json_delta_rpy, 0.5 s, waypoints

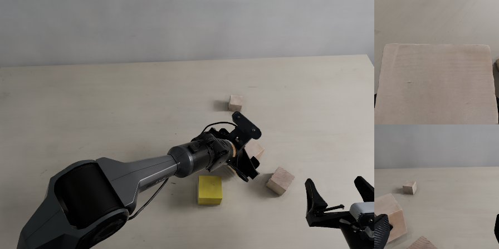R 178 -297 205, 97 4 -23, 4 -100 -2, 100. L 319 -147 72, 37 -47 -80, -79 -61 0, 81. Camera 5 9 726, 53 -2 -85, -3 -100 0

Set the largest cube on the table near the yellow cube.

{"left": {"position": {"x": -4.3, "y": 6.1, "z": -14.5}, "rotation": {"roll": 0.0, "pitch": 0.0, "yaw": -0.1}, "grip": 0.39}}
